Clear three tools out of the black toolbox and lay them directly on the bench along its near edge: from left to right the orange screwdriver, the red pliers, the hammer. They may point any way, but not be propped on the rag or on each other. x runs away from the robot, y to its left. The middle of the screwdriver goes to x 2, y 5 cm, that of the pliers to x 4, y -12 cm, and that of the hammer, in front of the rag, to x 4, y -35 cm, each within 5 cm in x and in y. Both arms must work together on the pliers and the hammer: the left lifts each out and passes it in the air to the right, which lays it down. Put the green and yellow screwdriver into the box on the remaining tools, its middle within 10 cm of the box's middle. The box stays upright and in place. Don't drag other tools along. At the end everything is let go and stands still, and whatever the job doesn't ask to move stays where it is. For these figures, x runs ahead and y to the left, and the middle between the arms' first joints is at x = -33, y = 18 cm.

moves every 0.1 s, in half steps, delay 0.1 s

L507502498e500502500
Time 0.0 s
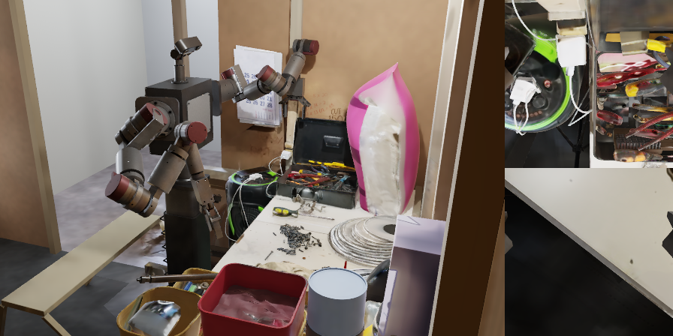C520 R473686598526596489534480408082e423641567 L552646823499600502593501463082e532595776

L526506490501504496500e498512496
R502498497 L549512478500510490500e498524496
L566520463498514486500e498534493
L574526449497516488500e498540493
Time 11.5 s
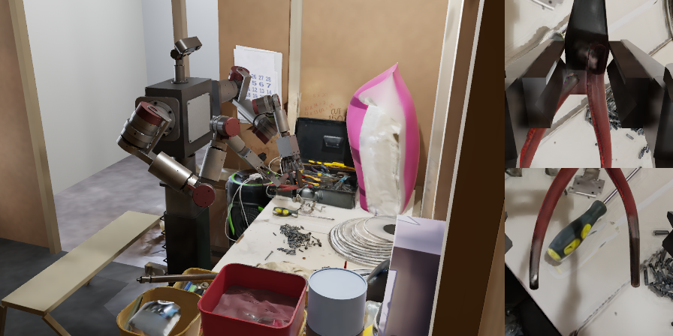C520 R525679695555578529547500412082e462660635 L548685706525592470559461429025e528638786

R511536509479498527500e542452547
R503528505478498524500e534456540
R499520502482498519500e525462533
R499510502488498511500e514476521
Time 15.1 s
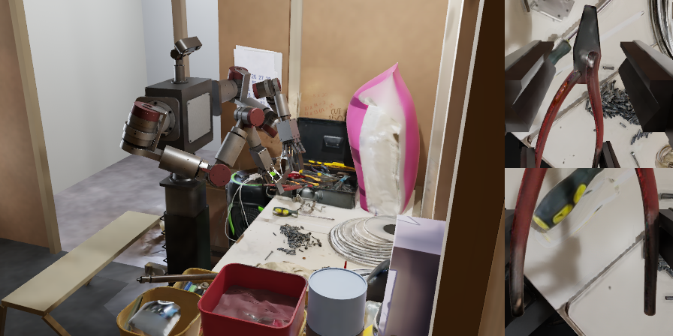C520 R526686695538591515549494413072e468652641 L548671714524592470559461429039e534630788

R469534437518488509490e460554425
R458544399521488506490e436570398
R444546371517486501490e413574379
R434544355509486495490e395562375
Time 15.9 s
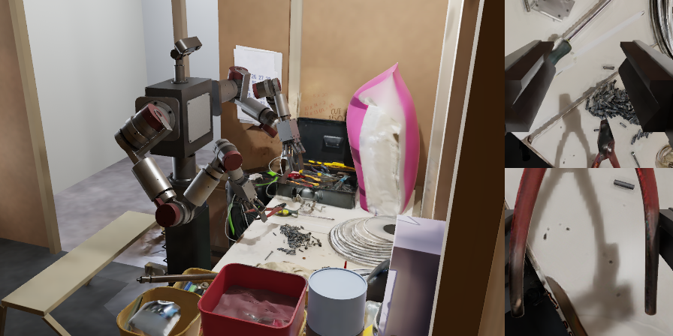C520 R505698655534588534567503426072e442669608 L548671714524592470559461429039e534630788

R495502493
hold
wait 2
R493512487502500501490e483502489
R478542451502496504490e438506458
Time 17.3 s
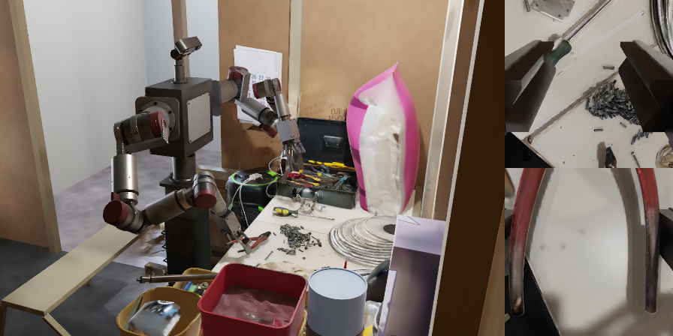C520 R493714628531588536570505428072e409666588 L548671714524592470559461429039e534630788

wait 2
R500502500
R500504500
R500506500
R500506500
R500504500
R498506499
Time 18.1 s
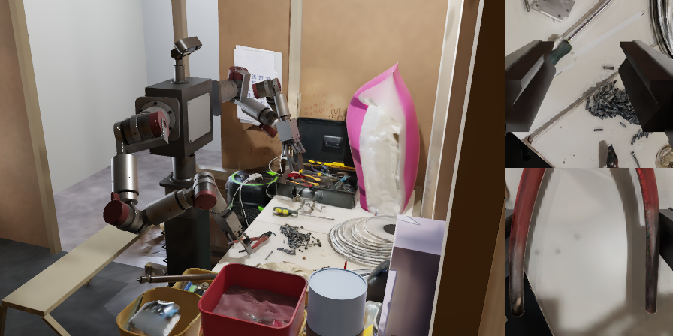C520 R493714628532587536570504428072e409666588 L548671714524592470559461429039e534630788

R498504499
R500504500
R500504500
R499506502
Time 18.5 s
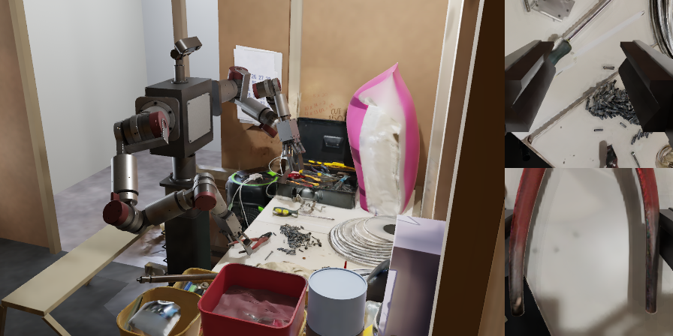C520 R493715628532587536570504428072e409666588 L548671714524592470559461429039e534630788

hold
R500504500
R500504500
R500504500
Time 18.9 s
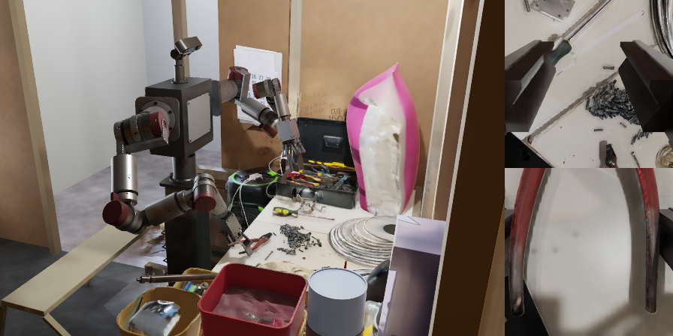C520 R493716628532587536570504428072e409666588 L548671714524592470559461429039e534630788

hold
R500500500
hold
R498500499
R498498499
hold
R500498500500500500514
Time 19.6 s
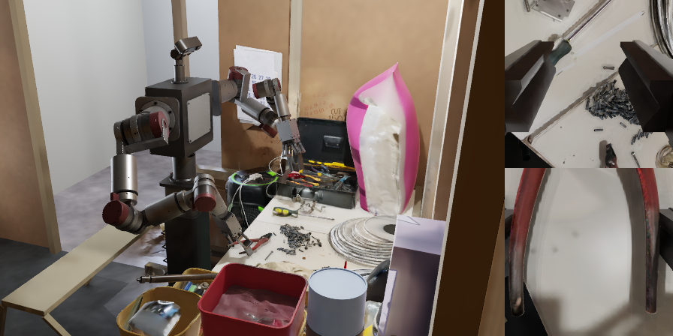C520 R493716628532587536570504428072e408666588 L548671714524592470559461429039e534630788

R498500499500500500510
R498500499500500500509
hold
hold
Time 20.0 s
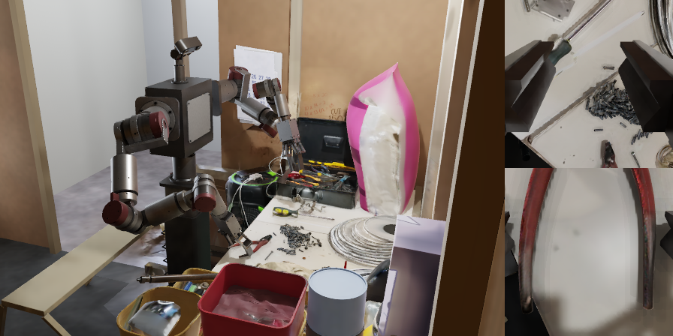C520 R493716628532588536570504428081e408666588 L548671714524592470559461429039e534630788

hold
hold
R495480496
R490460490
R498442503500500500495
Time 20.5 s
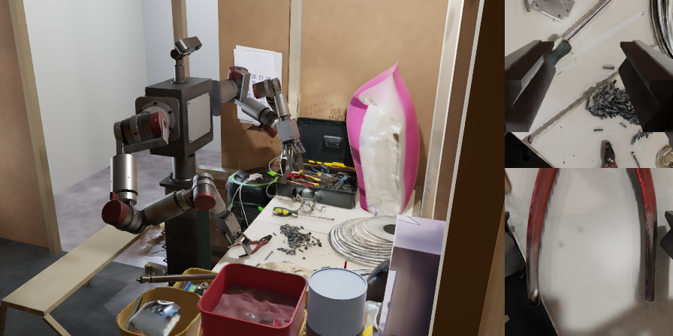C520 R491713627531588537570505428081e411665587 L548671714524592470559461429039e534630788

R508432522500500500495
R522424540498498499486
R528420551500498497489
R529420554498498496484
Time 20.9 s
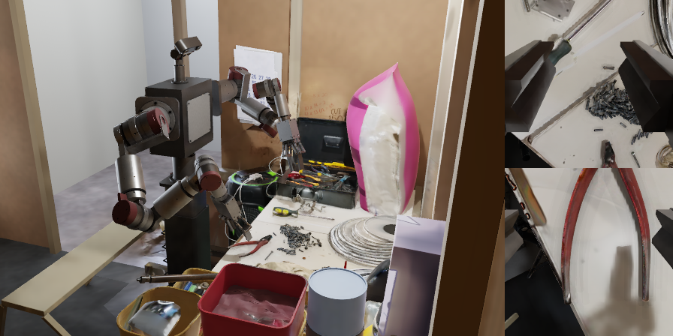C520 R494696635531588536568506427066e425663588 L548671714524592470559461429039e534630788

R527426552498498496490
R519456531500496497494
R508484512
hold
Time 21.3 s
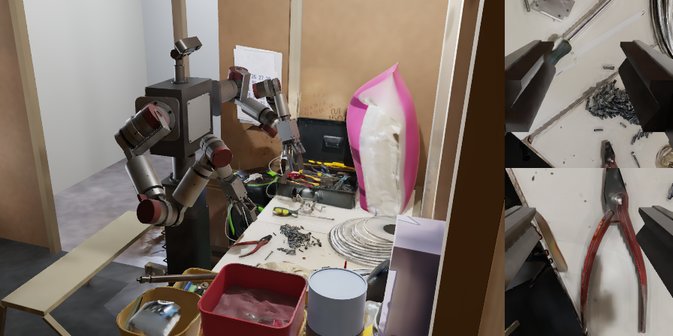C520 R498688641532588536570504428058e437661590 L548671714524592470559461429039e534630788

hold
hold
L517500504498498499500e502504504
L563506520500488497500e506514512
L619518549502476497500e507524521
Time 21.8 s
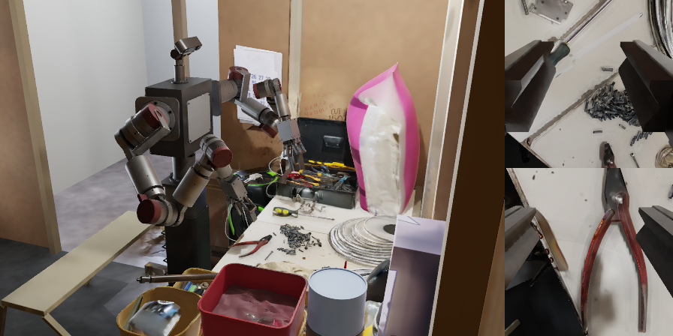C520 R498689641532588536570504428058e437661590 L553671715526592470560460431039e534632789

L655536588510468498500e510532529
L663556626516464500500e509536533
L648572654520464501500e508538537
L615578664526468503500e505536535
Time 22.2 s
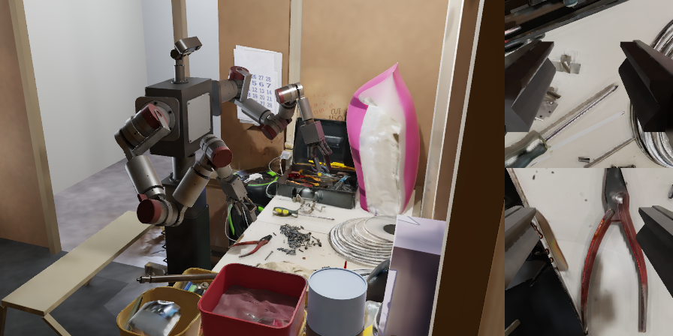C520 R498689641532588536570504428058e437661590 L585680739533593486574466442039e536638794

L577568644525476504500e503528528
L542542592515484504500e502518517
L514518540506492502500e499508507
L504504508
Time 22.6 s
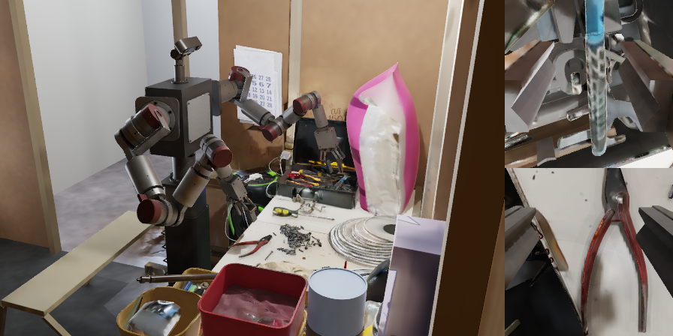C520 R498689641532588536570504428058e437661590 L596690760532595502582474448039e537642799

L500502500
hold
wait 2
L505508497500502503500
L511516496
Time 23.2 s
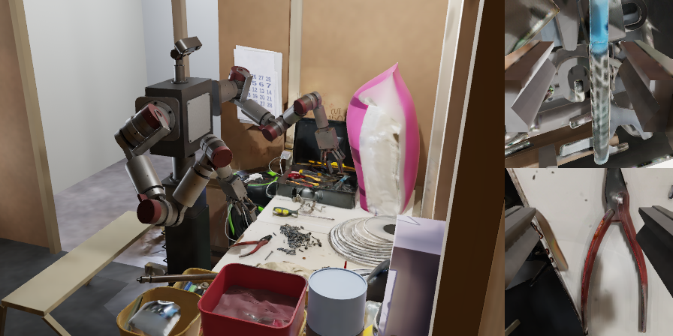C520 R498689641532588536570504428058e437661590 L597692760530595503582476448039e537641799

L514518496502500504500
L514518496
L513516493502500504500
L512518494
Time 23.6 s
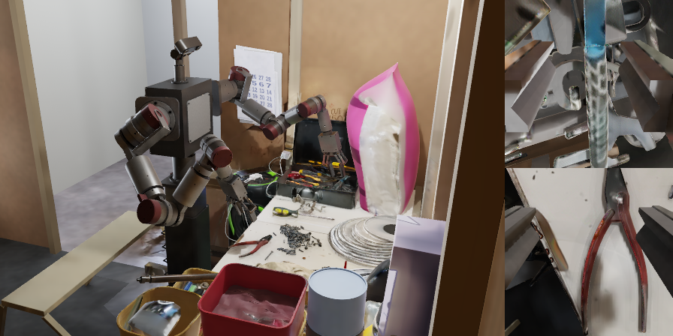C520 R498689641532588536570504428058e437661590 L599695759527596504582479448039e538640798

L512518497
L508524499
L506522499
L504520501e505498509
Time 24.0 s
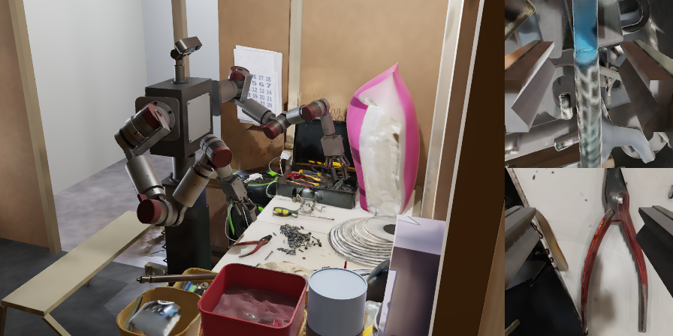C520 R498689641532588536570504428058e437661590 L601699758527596503582479448039e538639798

L503514502e507496508
L503510505
L502506501502500501460
L500502500502500501460
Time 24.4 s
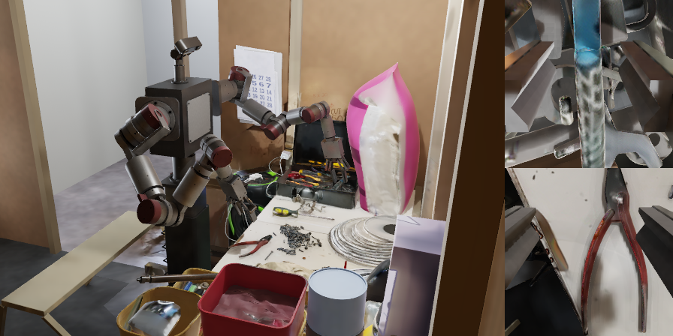C520 R498689641532588536570504428058e437661590 L601702759526596504583480447027e538640799

L501500498500500500473
L500500500500500500484
L500498500500500500484
L500500500500500500484
L496484499
L491468498
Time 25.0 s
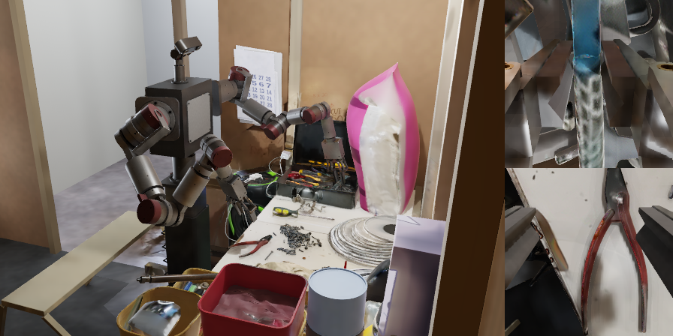C520 R498689641532588536570504428058e437661590 L601700759526596505583480447017e539638798

L487448497
L481436498
L471424492
L463416486
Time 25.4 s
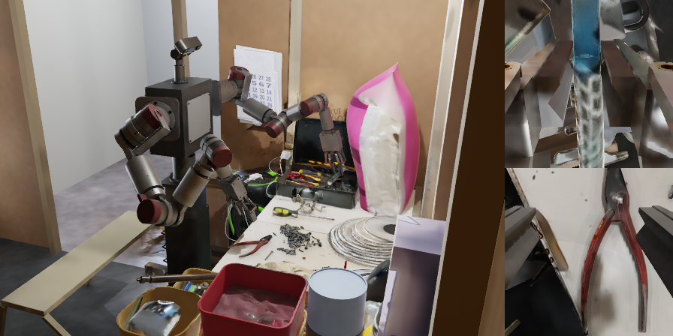C520 R498689641532588536570504428058e437661590 L597689759526596505583480447017e539635796

L458418479
L456424478
L474458484e503478493
L492486494e506490505
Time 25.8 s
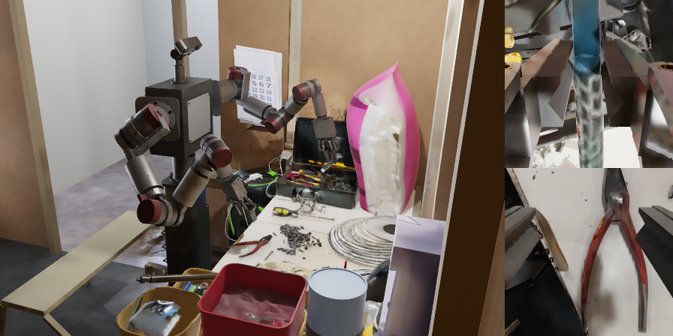C520 R498689641532588536570504428058e437661590 L589675754526596504582480447017e539630793

hold
hold
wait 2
L493496474497508498490e497498495
L466488408492526491490e487492482
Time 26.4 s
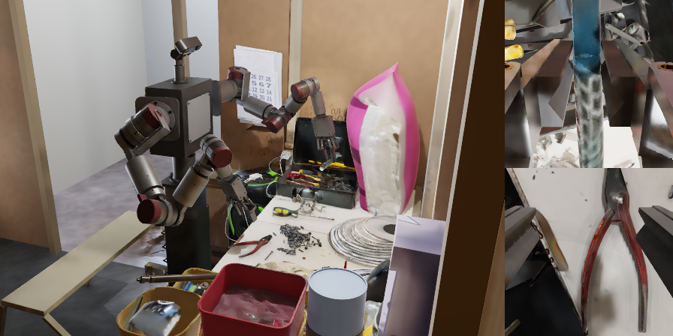C520 R498689641532588536570504428058e437661590 L589674753527596503581479446017e539628791

L421482339488544486490e475486464
L367488304488560486490e463482450
L329502314490564490490e458482451
L328516360495556496490e461484459
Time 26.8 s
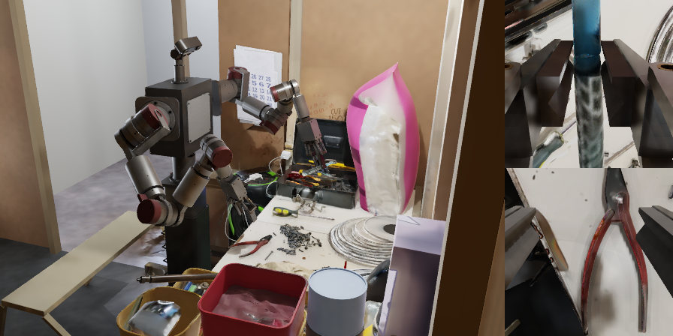C520 R498689641532588536570504428058e437661590 L565673717533593484553467422017e534626785

L380516419500536497490e474490472
L448508469500514500490e489496488
L489502494
hold
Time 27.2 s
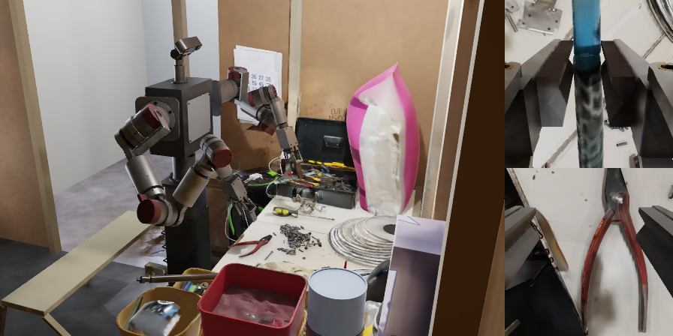C520 R498689641532588536570504428058e437661591 L549675707530593478540467415017e529624780

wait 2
R507500508498502499500e503502505
R522502527498506496500e518508522
R542502554496510492500e536512544
R557494582496514486500e552514567
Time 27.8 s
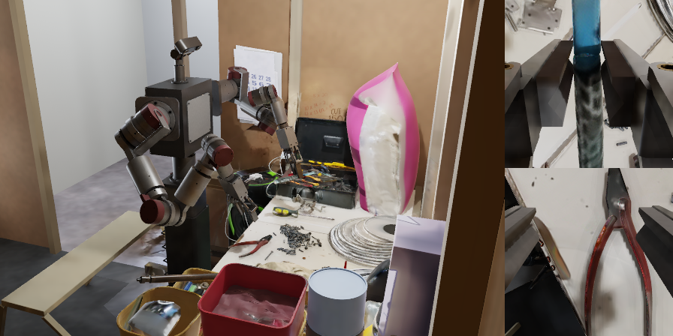C520 R501690646535588533566502425058e441663596 L549675707530593478540467415017e530624781

R570474607498516478500e563510584
R574452626501516470500e567504595
R569428637504514463500e567496602
R557406643510512459500e561488603
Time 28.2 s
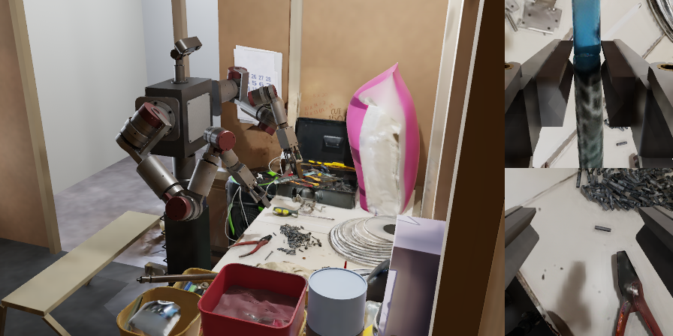C520 R516682669556579526554490416058e453664613 L549675707530593478540467415017e530624781

R539394636514508460500e552482598
R522394620516504464500e541480587
R508410596514502470500e529482567
R499444558509500482500e516488541
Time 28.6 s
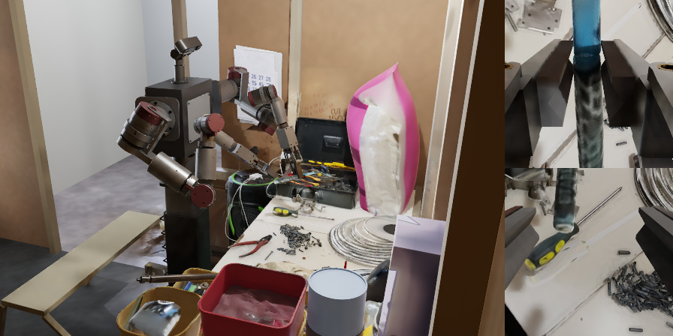C520 R522662693575559530546487412058e461661628 L549675707530593478540467415017e530624781

R497476526503500493500e506496518
R501494506
hold
hold
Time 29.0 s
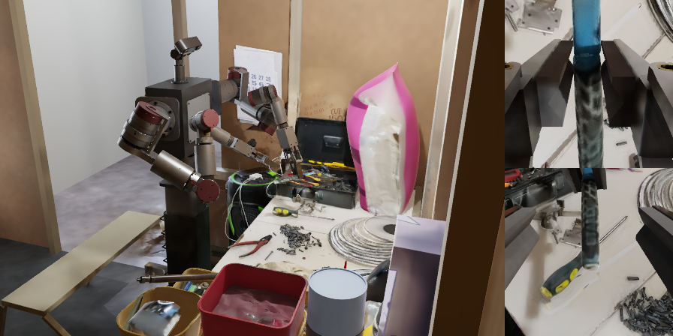C520 R522659696577556531545486412058e463660633 L549675707530593478540467415017e530624781

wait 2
R506500499e499500502
R520500498499504504500e503496512
R538504497498508512500e511488532
R548508500496508517500e515480545
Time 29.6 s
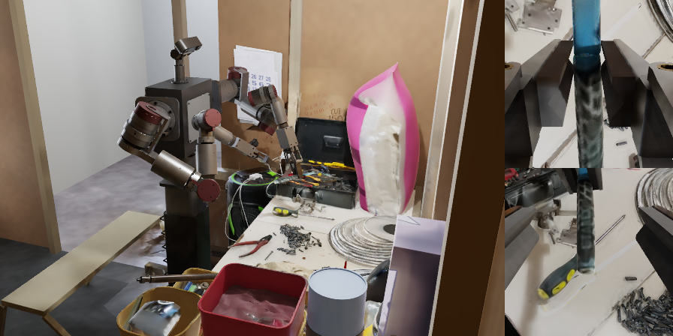C520 R526659695576559528543487411058e464658636 L549675707530593478540467415017e530624781

R549516503494508521500e515476555
R543526507490508525500e514472562
R531536512488504528500e513468567
R515542517486500530500e508468563
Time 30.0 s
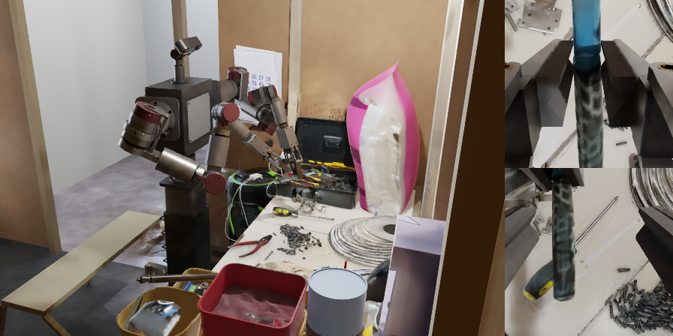C520 R535665696565574519541487410058e466654647 L549675707530593478540467415017e530624781

R501546518486498530500e505470558
R492542519487496526500e501474550
R486534517489496520500e498480537
R488520511493498512500e500488523
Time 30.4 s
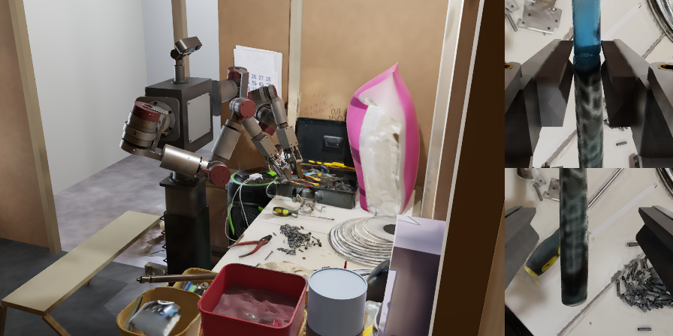C520 R534674699550586512545487412058e467649657 L549675707530593478540467415017e530624781

R495508506e500494510
hold
hold
hold
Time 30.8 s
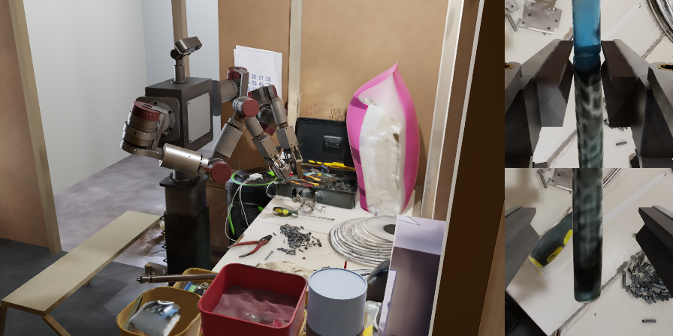C520 R534675699548587511546486412058e467647659 L549675707530593478540467415017e530624781

hold
R500500500500498500460
R500500500500498500460
R500500500500500500460
R500500500500500500473
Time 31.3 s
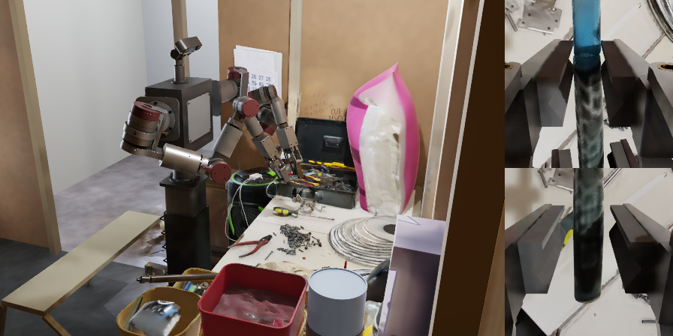C520 R534675699548587511546486412016e467647659 L549675707530593478540467415017e530624781

R500500500500500500484
R500500500500500500484
R500500500500500500484
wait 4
L500500500500500500519
L500500500498500499519
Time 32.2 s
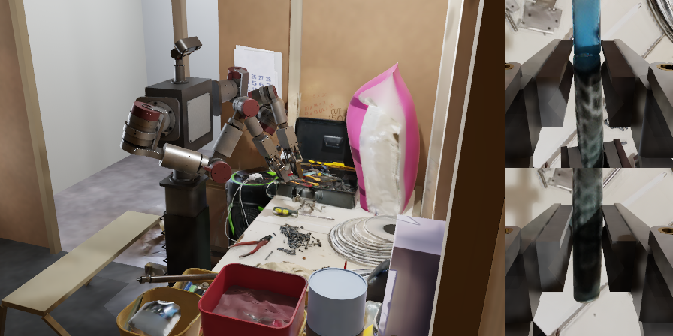C520 R534675699548587511546486412016e467647659 L549675707531593478540466415025e530624781

L500500500500500500516
hold
hold
hold
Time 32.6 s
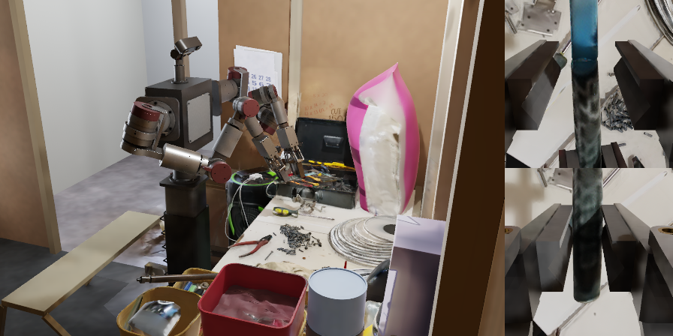C520 R534675699548587511546486412016e467647659 L549675707531593478540467415034e530623781

hold
L493474509
L486446517
L497428533
L509424546e538448523
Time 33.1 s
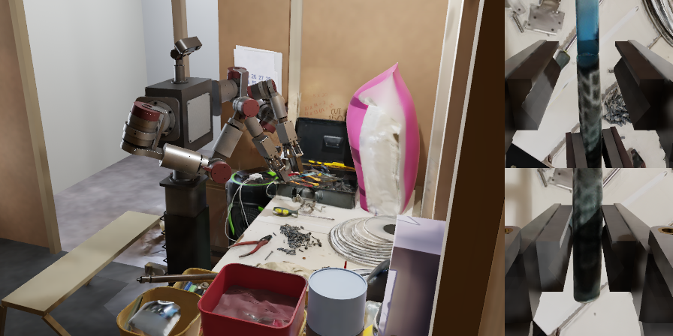C520 R534675699548587511546486412016e467647659 L547664712530593478540467415034e532619781

L510454529e529462521
L510484510
hold
hold
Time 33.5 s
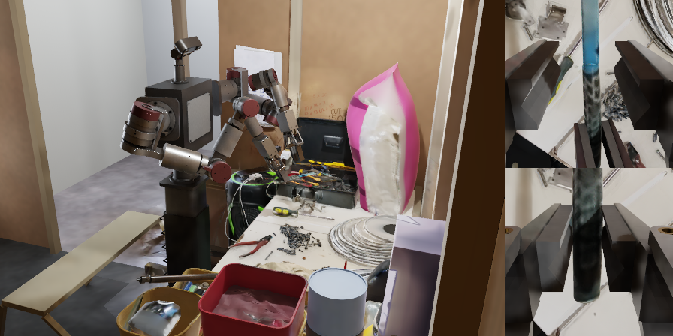C520 R534675699547587512546487412016e467649657 L549660714531592477540466415034e535615783

R498506493503500502490e499504494
R490522477508496509490e496518476
R478540451517494517490e490534451
R467554423524494522490e482550427
R458560392528494520490e468562405
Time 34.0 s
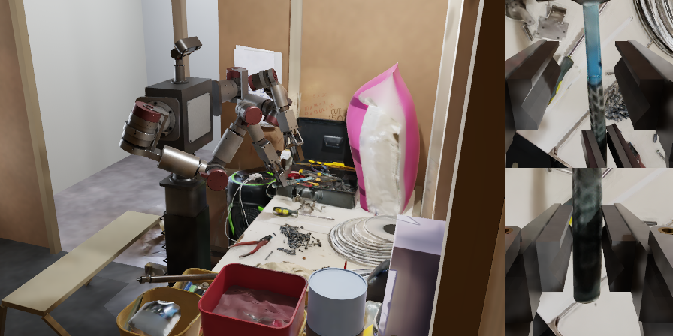C520 R530681691538589524552501414016e464654649 L549660714531592477540466415034e535615783

R448558364529496515490e449568388
R435554335525498507490e429568374
R421542311517498498490e410562366
R406528297506496489490e395548362
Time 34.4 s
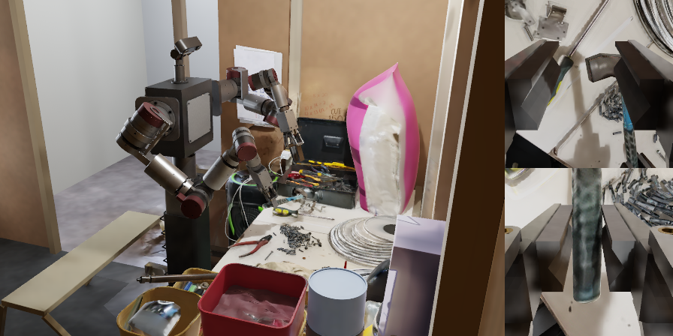C520 R517690660533585541556518419016e452665626 L549660714531592477540466415034e535615783

R395514295493494484490e384528364
R383500307481492482490e379508373
R379490331473488486490e385492388
R388478354469486488490e398476400
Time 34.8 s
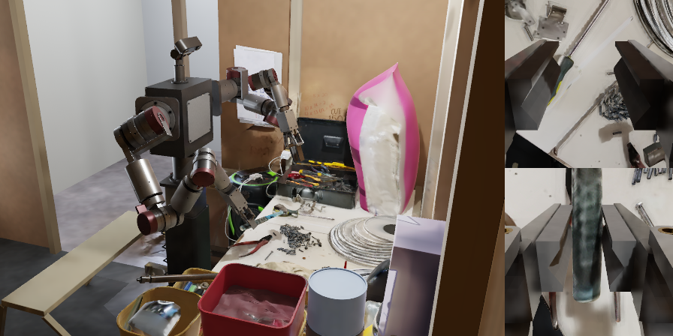C520 R492689618541585534565499424016e428668599 L549660714531592477540466415034e535615783

R405476388469484491490e414470421
R427478421474486494490e437472442
R457486455483492499490e463480466
R484494482493496499490e486490486
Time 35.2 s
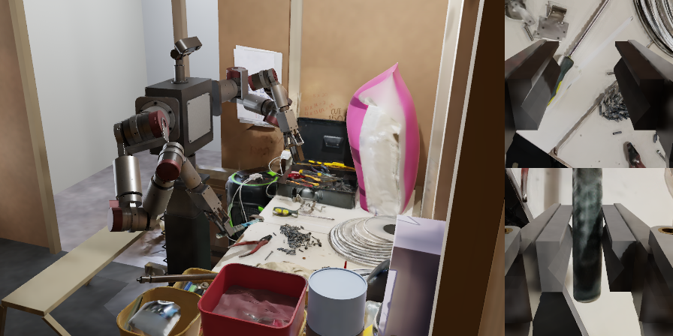C520 R479686605541588524571486431016e417665589 L549660714531592477540466415034e535615783

R497498495
hold
hold
hold
